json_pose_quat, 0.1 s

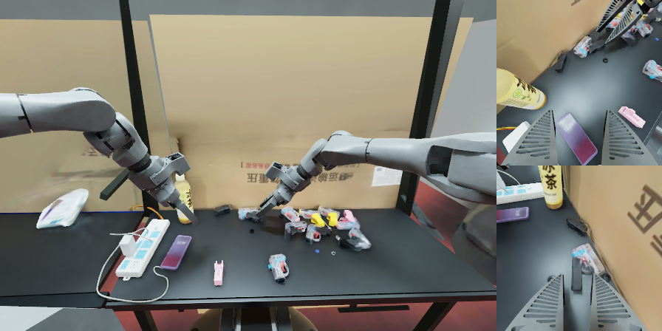R 390 -25 67, 20 54 -82, 94 -33 1, 48. L 270 223 143, 28 -29 -92, -72 -69 0, 92. Base. Camera -243 26 589, 89 0 -46, 1 -100 1
{"right": {"position": [0.390, -0.025, 0.067], "rotation": [0.170, -0.777, -0.552, -0.248], "gripper": 0.048}, "left": {"position": [0.270, 0.223, 0.143], "rotation": [0.081, 0.900, -0.383, 0.189], "gripper": 0.092}, "base": [0.000, 0.000, 0.000]}

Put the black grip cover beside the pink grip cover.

{"right": {"position": [0.390, -0.026, 0.048], "rotation": [0.165, -0.789, -0.536, -0.252], "gripper": 0.043}}
